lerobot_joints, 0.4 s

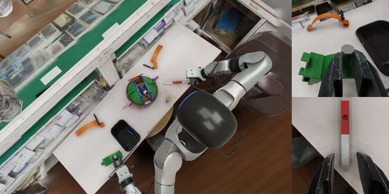R joints 9 -100 40 -25 53 1 13, 158 -222 24, 31 39 -87, 78 -63 -1, 27. L joints 53 55 -3 13 -47 -61 -22, 122 311 62, 95 -19 -26, -24 -95 -20, 11. Camera 82 155 919, 18 -16 -97, -67 -74 0
{"right_j1.pos": 8.9, "right_j2.pos": -99.6, "right_j3.pos": 40.4, "right_j4.pos": -24.9, "right_j5.pos": 53.2, "right_j6.pos": 0.7, "right_j7.pos": 13.0, "right_grip.pos": 33, "left_j1.pos": 53.4, "left_j2.pos": 54.9, "left_j3.pos": -2.6, "left_j4.pos": 12.9, "left_j5.pos": -46.6, "left_j6.pos": -61.1, "left_j7.pos": -22.1, "left_grip.pos": 13}

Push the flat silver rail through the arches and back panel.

{"right_j1.pos": 6.1, "right_j2.pos": -95.0, "right_j3.pos": 40.2, "right_j4.pos": -23.1, "right_j5.pos": 51.0, "right_j6.pos": 4.5, "right_j7.pos": 14.4, "right_grip.pos": 34, "left_j1.pos": 53.4, "left_j2.pos": 54.9, "left_j3.pos": -2.6, "left_j4.pos": 12.9, "left_j5.pos": -46.6, "left_j6.pos": -61.1, "left_j7.pos": -22.1, "left_grip.pos": 0}
